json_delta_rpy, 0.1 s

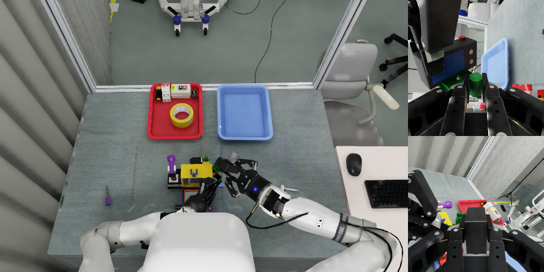R 414 -96 337, 67 69 -27, 71 -48 51, 31. L 391 -69 276, 80 -54 -25, -33 -5 -94, 18. Camera -14 -23 1292, 49 0 -87, 1 -100 0

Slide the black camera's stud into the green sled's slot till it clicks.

{"right": {"position": {"x": -1.8, "y": 1.3, "z": -1.3}, "grip": 0.00}, "left": {"grip": 0.00}}
